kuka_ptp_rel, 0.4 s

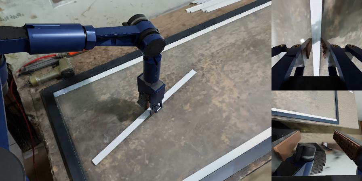R joints -82 78 148 -105 149 -37, 237 -501 324, 55 7 -83, 51 -81 28, 75. L joints 9 49 -89 88 -69 -19, 394 240 32, 0 0 -100, 67 75 0, 23. Camera 9 241 754, 54 7 -84, 7 -100 -4

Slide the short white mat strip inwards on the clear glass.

L: PTP_REL {A1 -0.92, A2 4.11, A3 2.99, A4 -0.18, A5 -0.60, A6 11.07}
L: GRIP(19.5)
